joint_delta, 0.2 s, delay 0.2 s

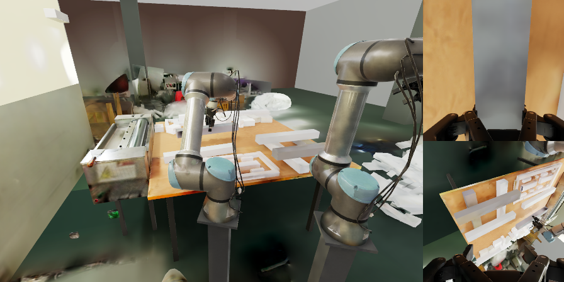R joints 16 -89 79 -44 -50 -98, 393 -494 432, 50 61 -61, -35 79 51, 88. L joints 94 -49 65 -101 -81 -119, 719 461 103, -10 14 -98, -84 -54 1, 65. Camera -648 123 597, 90 21 -39, 22 -98 -1

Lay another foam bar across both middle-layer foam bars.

R500500500500500500501 L499488471540500499460
